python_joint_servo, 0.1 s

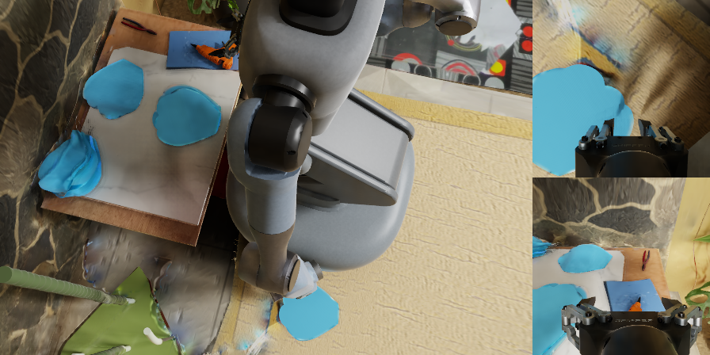R joints -111 80 30 123 7 -14 -2, 300 -199 467, 81 13 -57, 14 -99 -3, 103. L joints 69 -62 61 -34 -136 -12 5, -135 343 19, 0 0 -100, 71 -70 0, 40. Camera -81 477 1690, 9 -26 -96, -95 -31 0
right.servo_j([-1.941, 1.391, 0.522, 2.143, 0.129, -0.251, -0.034])
right.gripper.move(0.103)
left.servo_j([1.209, -1.080, 1.062, -0.586, -2.382, -0.211, 0.080])
left.gripper.move(0.040)

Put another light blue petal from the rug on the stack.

left.servo_j([1.208, -1.092, 1.064, -0.567, -2.379, -0.206, 0.085])
